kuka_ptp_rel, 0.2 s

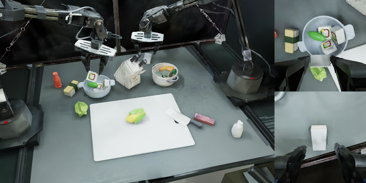R joints -39 26 2 -19 57 86, 340 -134 50, 27 -10 -96, 41 91 2, 62. L joints 19 6 14 7 76 -47, 128 150 132, 8 14 -99, -46 -87 -17, 37. Camera -673 174 708, 73 -18 -66, -24 -97 0

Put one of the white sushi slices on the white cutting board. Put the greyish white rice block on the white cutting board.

R: PTP_REL {A1 -0.03, A2 0.95, A3 0.02, A4 -0.42, A5 -0.22, A6 0.17}
R: GRIP(62.1)
L: GRIP(24.7)
